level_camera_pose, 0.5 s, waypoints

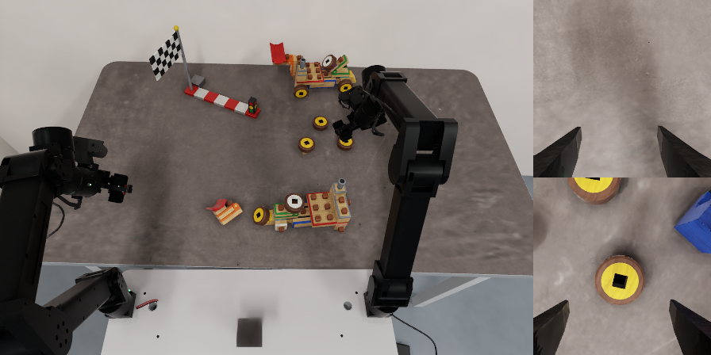R 263 759 618, -10 97 23, 88 -2 47, 75. L -355 663 372, 9 91 41, 98 -1 -20, 56. Camera 836, 1 86 52, 100 -1 0
R566690404490597523588498547075 L411666343509591541598499480056

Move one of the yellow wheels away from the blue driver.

R565702407492597524595500532075
